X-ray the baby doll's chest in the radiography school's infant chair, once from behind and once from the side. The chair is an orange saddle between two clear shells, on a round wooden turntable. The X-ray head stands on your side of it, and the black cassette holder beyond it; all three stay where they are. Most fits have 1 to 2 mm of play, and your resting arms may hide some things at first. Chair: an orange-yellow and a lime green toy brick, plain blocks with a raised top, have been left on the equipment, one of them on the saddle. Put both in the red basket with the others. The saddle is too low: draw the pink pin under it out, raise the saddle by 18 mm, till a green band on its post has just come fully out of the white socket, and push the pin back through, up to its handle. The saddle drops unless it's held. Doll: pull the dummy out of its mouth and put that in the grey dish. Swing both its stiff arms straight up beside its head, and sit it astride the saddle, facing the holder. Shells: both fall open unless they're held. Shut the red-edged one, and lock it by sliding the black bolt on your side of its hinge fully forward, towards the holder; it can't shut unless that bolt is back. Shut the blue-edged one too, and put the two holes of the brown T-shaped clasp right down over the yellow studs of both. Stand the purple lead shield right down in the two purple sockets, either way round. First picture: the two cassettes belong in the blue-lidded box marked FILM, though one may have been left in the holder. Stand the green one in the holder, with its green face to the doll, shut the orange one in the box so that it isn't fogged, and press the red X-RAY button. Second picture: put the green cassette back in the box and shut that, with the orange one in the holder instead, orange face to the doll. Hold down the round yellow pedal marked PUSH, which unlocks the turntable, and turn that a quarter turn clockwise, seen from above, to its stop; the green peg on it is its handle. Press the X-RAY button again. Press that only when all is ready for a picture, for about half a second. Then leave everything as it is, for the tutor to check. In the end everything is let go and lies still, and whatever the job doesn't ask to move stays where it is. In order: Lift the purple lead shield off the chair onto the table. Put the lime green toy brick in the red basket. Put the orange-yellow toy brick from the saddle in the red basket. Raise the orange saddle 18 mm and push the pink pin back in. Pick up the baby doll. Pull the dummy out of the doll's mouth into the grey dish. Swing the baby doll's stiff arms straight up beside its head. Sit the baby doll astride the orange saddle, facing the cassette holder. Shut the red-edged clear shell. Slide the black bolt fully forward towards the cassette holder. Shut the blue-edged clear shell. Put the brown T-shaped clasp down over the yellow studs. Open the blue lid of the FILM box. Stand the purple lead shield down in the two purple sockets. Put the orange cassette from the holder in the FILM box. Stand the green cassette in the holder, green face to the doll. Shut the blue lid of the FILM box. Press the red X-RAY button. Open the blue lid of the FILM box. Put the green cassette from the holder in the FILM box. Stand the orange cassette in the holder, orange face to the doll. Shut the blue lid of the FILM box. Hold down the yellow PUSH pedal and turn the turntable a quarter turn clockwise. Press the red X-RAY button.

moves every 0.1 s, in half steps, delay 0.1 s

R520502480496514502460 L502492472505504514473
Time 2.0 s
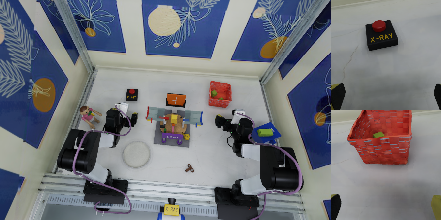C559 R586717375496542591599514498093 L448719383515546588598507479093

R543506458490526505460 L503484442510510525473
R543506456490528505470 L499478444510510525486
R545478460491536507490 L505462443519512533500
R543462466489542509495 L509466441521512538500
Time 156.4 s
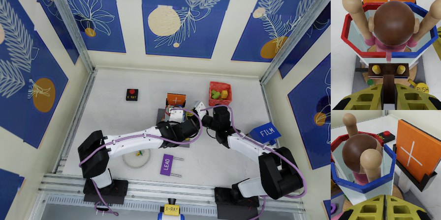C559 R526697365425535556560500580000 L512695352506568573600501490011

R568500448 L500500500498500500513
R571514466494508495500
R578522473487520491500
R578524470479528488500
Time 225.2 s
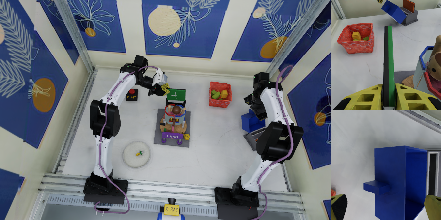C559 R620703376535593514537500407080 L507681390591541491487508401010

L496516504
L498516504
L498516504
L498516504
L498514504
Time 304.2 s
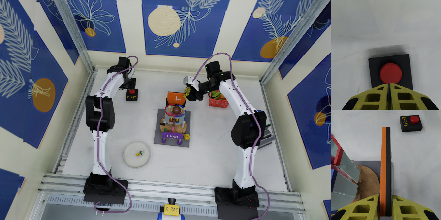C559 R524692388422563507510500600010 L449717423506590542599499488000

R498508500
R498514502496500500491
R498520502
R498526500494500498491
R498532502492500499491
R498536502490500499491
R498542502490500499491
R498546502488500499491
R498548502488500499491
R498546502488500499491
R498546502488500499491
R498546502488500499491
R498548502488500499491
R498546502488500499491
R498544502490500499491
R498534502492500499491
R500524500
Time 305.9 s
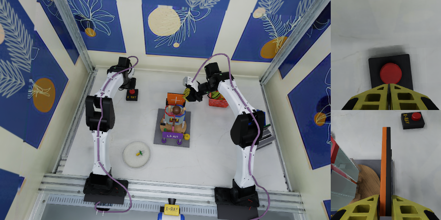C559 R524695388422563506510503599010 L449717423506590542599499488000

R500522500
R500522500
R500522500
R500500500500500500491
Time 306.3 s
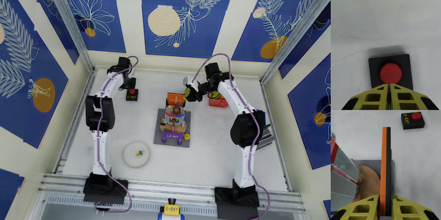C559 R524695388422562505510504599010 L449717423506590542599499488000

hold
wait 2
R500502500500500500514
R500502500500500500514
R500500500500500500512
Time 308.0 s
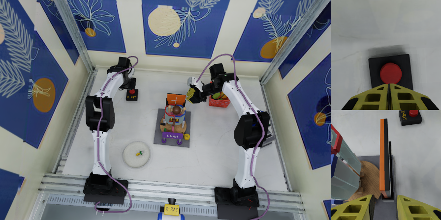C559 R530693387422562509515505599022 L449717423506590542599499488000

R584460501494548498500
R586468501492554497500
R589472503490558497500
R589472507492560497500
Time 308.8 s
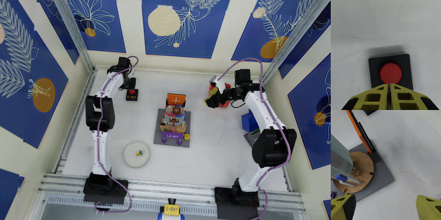C559 R554687383434567535558516580066 L449717423506590542599499488000

R589480511492562495509
R591480511492564495500
R591484509490564495500
R591484509492564495500
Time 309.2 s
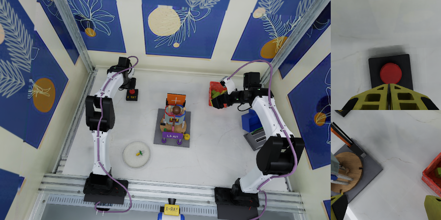C559 R565687382446571546578520560079 L449717423506590542599499488000

R591486507492564495500
R591488505492564495500
R591488505492566495500
R591490503491566493500
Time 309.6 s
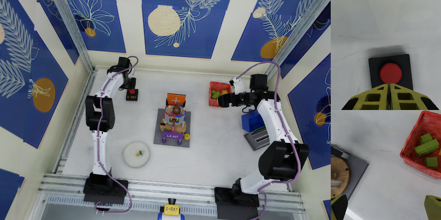C559 R576687382461576552591523535079 L449717423506590542599499488000

R588492501491566493500
R588494499489566493500
R588496495489566493500
R588498491487568493500
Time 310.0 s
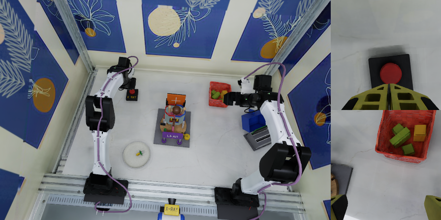C559 R585688382477580555597523508079 L449717423506590542599499488000

R585500487487568493500
R585502487487568493500
R585502487487568491500
R585506487485570491500
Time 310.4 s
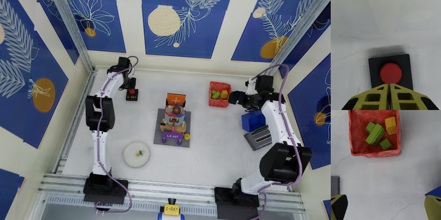C559 R594691380492584553596521480079 L449717423506590542599499488000

R583508489485570491500
R584510493485570491500
R582514493485570491500
R581518489485570491500
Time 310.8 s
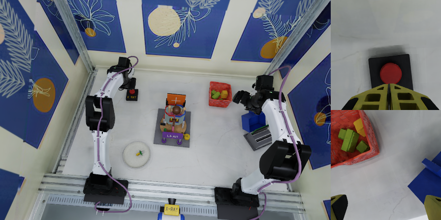C559 R602693379507588546586518453079 L449717423506590542599499488000

R579518487485570489500
R577518486483570489500
R563508489489554489500
R559508487489550489500
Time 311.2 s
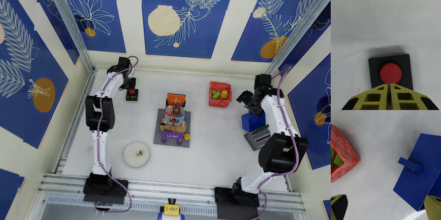C559 R608698378518591536572513432079 L449717423506590542599499488000

R555508485489548489500
R555508489489546489500
R549506490491536489500
R547504488491532489500
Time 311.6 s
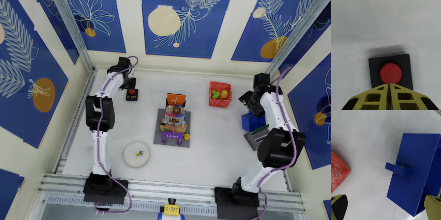C559 R612701378525593527557509418079 L449717423506590542599499488000

R545500490491532489500
R546502492491532489500
R546506492491532487500
R545506488489532487500
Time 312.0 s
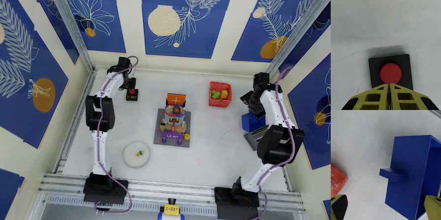C559 R614702378527594523549507413079 L449717423506590542599499488000

R543502488491528487500
R539496491493522489500
R535494489493518489500
R533492489495514488500
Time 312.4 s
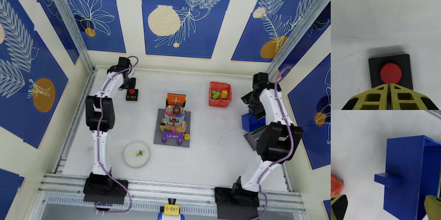C559 R616704378529594518542505409079 L449717423506590542599499488000

R531494491495512488500
R531496489493512489500
R527496492495510488500
R520496494495506490500
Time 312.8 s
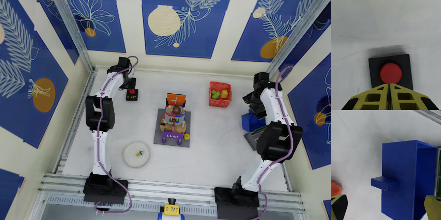C559 R618703378532593516538503408079 L449717423506590542599499488000

R509498493498502494500
R504498498
hold
hold
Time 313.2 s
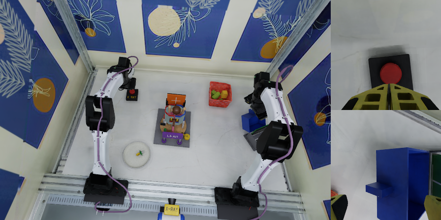C559 R620703377535593514536500407079 L449717423506590542599499488000

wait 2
R499520508502498500500
R501538514506498500500
R499558508504498500500
R498572504500498500500
R500562498
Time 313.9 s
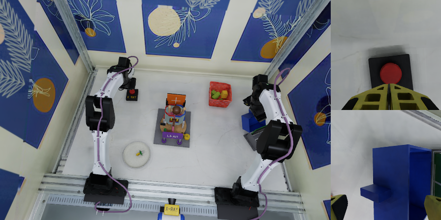C559 R620708376535593513536499407079 L449717423506590542599499488000

R504550496502496500500
R512508473
R520464456
R529434435506498500500
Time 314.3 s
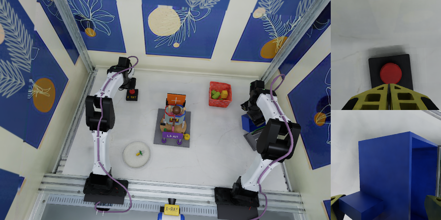C559 R621715374534593512537498407079 L449717423506590542599499488000

R535418413
R536430401
R529452393492496501500
R515476410490494503500
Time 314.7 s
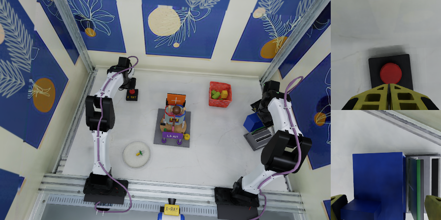C559 R627702365537592517535504406079 L449717423506590542599499488000

R511488413490492505500
R513496409490492505500
R509500415492492505500
R511508415494492504500
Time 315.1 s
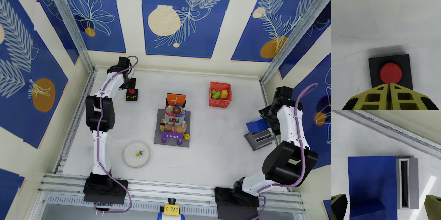C559 R633699353538591515534502406079 L449717423506590542599499488000

R512518421498490504500
R507518439500488504500
R504524455502488504500
R502524474506486502500
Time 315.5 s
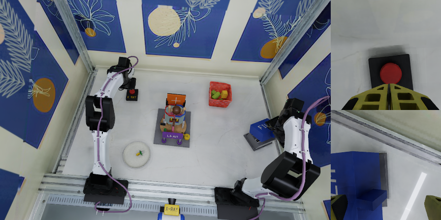C559 R637701339537592510532497405079 L449717423506590542599499488000

R502526478508488501500
R503520484510488501500
R500508500512488501500
R499506508514490499500
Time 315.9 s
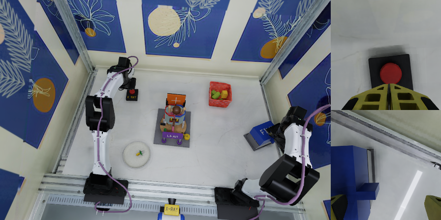C559 R638706333535593507533495406079 L449717423506590542599499488000

R497506510514490499500
R497508506512492499500
R498508504512492499500
R498510502510492501500
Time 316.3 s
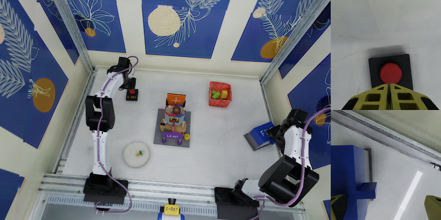C559 R639708331535593509535496406079 L449717423506590542599499488000

R498514500508494501500
R498514498506494502500
R496514498506494500500
R496514498504494500500
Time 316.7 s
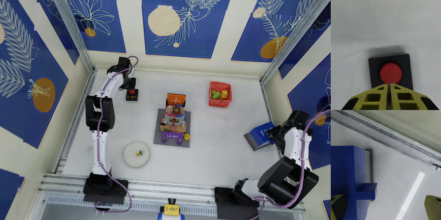C559 R639708331535593511535498407079 L449717423506590542599499488000

R496514498
R496512498
R496514498
R496514498
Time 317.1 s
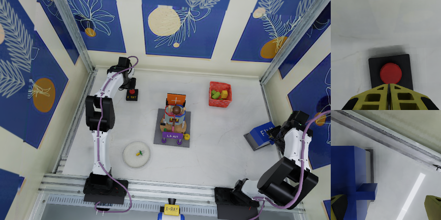C559 R639708331535593512536499407079 L449717423506590542599499488000

R496512498
R496512498
R496512498
R488484501502494502500 L512494495503510494540
R482454503502490502500 L525488490509522489540
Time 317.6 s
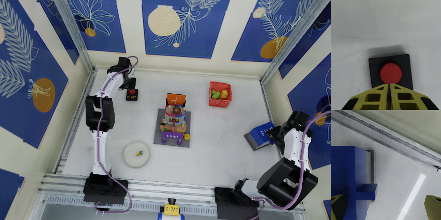C559 R639708331535593513537499407079 L449717423506590542599499488000

R480442504502490500500 L527486488511526487540
R455446514508474499500 L528470476519536482540
R429462518514460497500 L526454470528542478539
R403478522516446499500 L527450458534548475520
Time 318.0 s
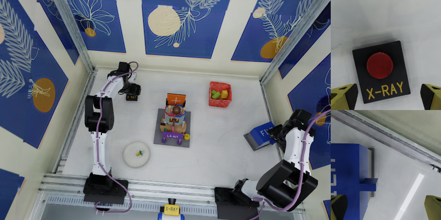C559 R637703331535592514541499409079 L452722417515591539597494477074

R393496521516442503500 L529450461538550473500
R394504523514440503460 L537456463540552473500
R396504529516440503460 L543462460540554471500
R398500534520438502460 L547464456538556471500
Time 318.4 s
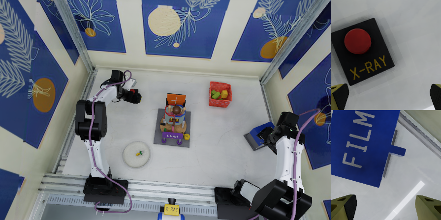C559 R622703331530592526563501422050 L454722406533585542589485458085

R401498538524440502460 L549460456538556471500
R401498540526440500470 L553458456540556471500
R399498542526438500495 L556458451540556471500
R399496542526438502500 L558460449538556469500
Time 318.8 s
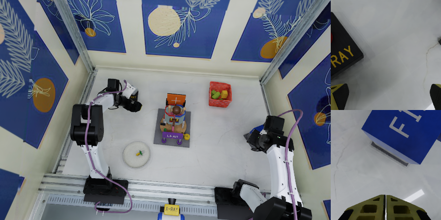C559 R609705332523591536580504440000 L458723398551577540577480439085

R399496544526440502500 L558460447538556469500
R397494545528440504500 L562462445538556469500
R393494545528440504500 L567462440535556467500
R393492545528440504500 L571462438535556467500
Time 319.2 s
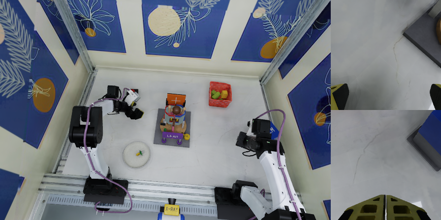C559 R595707335511588545594506466000 L466724389568565533558479421085

R392492547529440506500 L575462436535556467500
R421486541527456506500 L556464451528542474500
R421486539525456506500 L562472449526544474500
R411490539525452506500 L564478445526546472500
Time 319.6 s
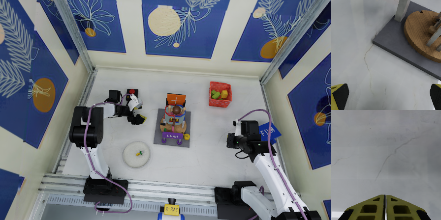C559 R582709339498585552600507493000 L473723381582552523536484408085

R418492533523458508500 L554484449520538476500
R412496531521456508500 L554494445514538475500
R406496532523452508500 L554502445512538477500
R416492529521458508500 L544506452508530479500
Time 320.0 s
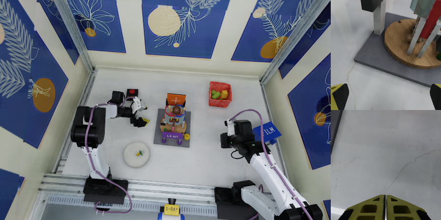C559 R572711341488583555599507512000 L480720377589544515520492402085

R410496527523454508500 L544506450506530479500
R404494530525452510500 L544502450506530479500
R414494525521458510500 L537502457505524482500
R408494526521454510500 L537502457503524482500
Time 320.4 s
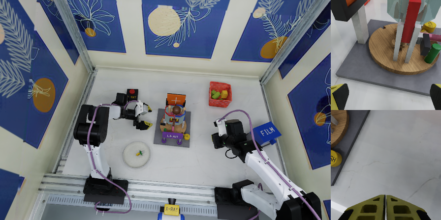C559 R564714343479581555596506528000 L485721373592539507509496401085

R400494526525450510500 L535502459503522482500
R409492522521456510500 L529504461499520484500
R411496515521454512500 L527504464499518484500
R417494515523456512500 L523502466497516486500
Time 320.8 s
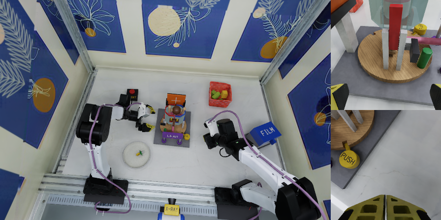C559 R553718345469580552588504547000 L489722370594535501501500400085

R413500511521454512500 L521500466497516486500
R428494508519464512500 L519502468495514488500
R434488507519468512500 L516502473495512488500
R440486507517470513500 L514502475493510489500
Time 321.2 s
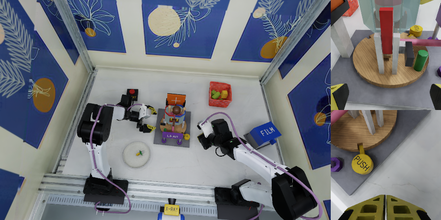C559 R546721345461578549580502559000 L491722368594534498497502400085

R440492505515470513500 L512502475493510489500
R444494503513472513500 L512500475493510491500
R446490500515474513500 L512500475493510491500
R448488500513474513500 L512500475493510491500
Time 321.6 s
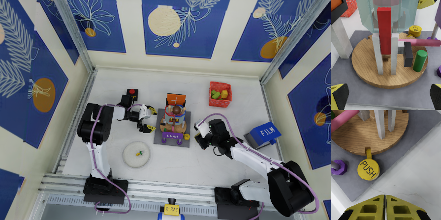C559 R542723346457577548576501566000 L491722368594533497496503400085

R450488498513474513500 L510500479493508491500
R450490500513476511500 L507500485494504495500
R454486498511478513500 L503500490496502496500
R458484497511480513500 L501502492
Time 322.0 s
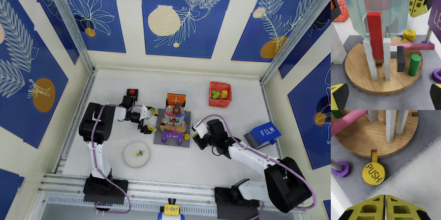C559 R540724346455576547571500570000 L493721366595529493493502400085

R464482499509484513500 L500502494
R466482499509486511500
R468484497509486511500
R468484497509486511500
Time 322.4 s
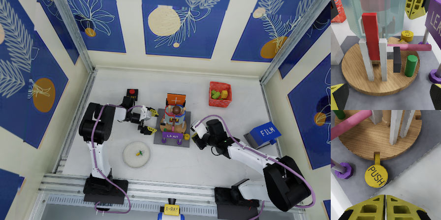C559 R539724346453575547570499571000 L493722365596528493492501400085

R474486498507488509500
R482488499505492508500
R490492501502496506500
R494496500
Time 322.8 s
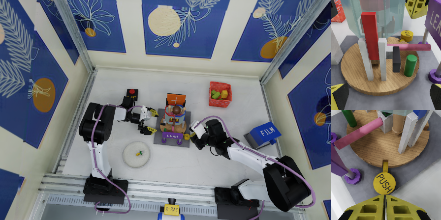C559 R535722346448572546566500575000 L493722365596528493492501400085

hold
hold
R502504498
R502504498
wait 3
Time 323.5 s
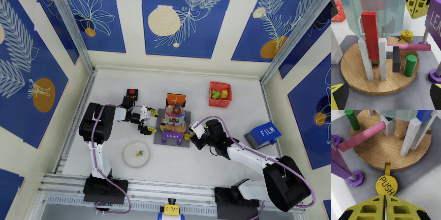C559 R535722346446571546565500576000 L493722365596528493492500400085

R487512517504502500500 L523500508508500499500
R476520528508502503500 L539500513514500497500
R475520534510502503500 L544498516518500497500
R486514529508506503500 L536504517512498499500
R496510522506506502500 L526510518506494502500
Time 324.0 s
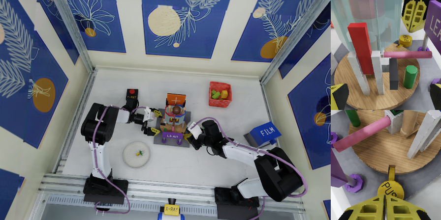C559 R531727347445571544564501577000 L498721364596527491490504401085

R501512514504506500500 L521518510500494504500
R505518508502506498500 L517522507496494504500
R506516505500506498500 L515522509496494504500
R508522503498506496500 L513522509496494504500
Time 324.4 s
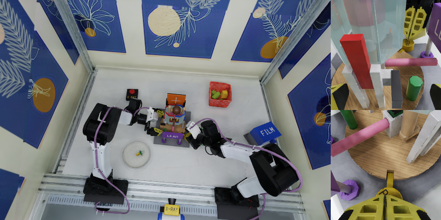C559 R530729349444569546564500577000 L502722363596526491490503401085

R510524501498506496500 L513522507497494506500
R512528497496506494500 L513524507497496506500
R514528497496506494500 L511522507498496506500
R514524497494506495500 L507520509500496504500
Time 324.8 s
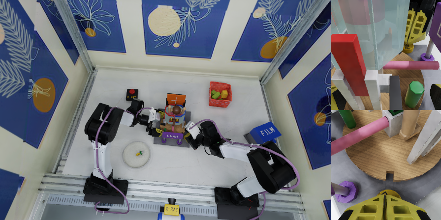C559 R530730349444569546564500577000 L504723363596527490490500401085

R514522495494506495500 L503516512502494504500
R514520495494506495500 L501512514504494504500
R514520495494506495500 L499514512502496504500
R516520495494506495500 L499512512502496504500
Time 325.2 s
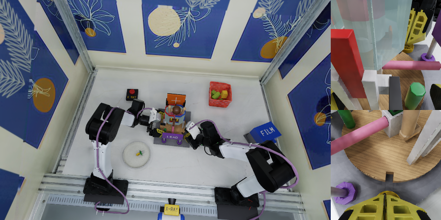C559 R530731349444568547564499577000 L505724362596527490490499400085

R515522493493506493500 L501512512504496504500
R513520493494506495500 L501510512
R513520493494506495500 L501506510
R513518493494504495500 L500502506
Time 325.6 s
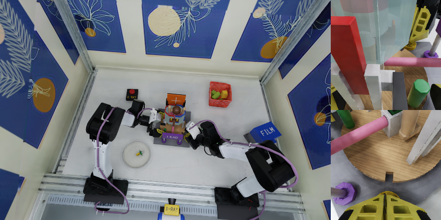C559 R530731349444568547564500577000 L505725363595529492492499400085

R511516493494504495500 L500498504
R511516493493504493500
R511516493493504493500
R511516493493502493500
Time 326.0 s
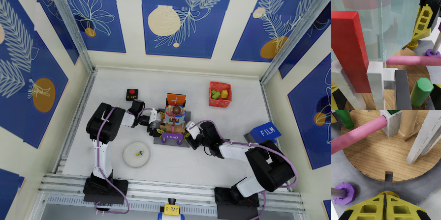C559 R530731349444568547565500576000 L505725364595529493492500400085

R511516493493502493500
R511516493493502493500
R511516493493502493500 L489504507494504500500
R511516493493502493500 L475510510486508503500
R511516493493502493500 L474508520486512503500
R511516493493502493500 L470502521488512501500
